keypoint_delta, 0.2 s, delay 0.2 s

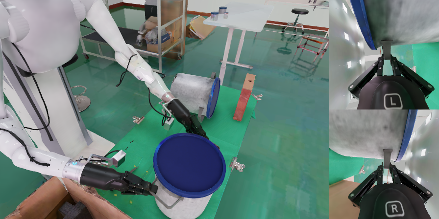R -39 621 332, 97 22 -14, 22 -98 -3, 19. L 167 624 556, 55 18 -82, -10 98 15, 21. Camera 841, 0 64 77, 100 0 0

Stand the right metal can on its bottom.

R488519509504484498496522499 L489518508502482498497523504
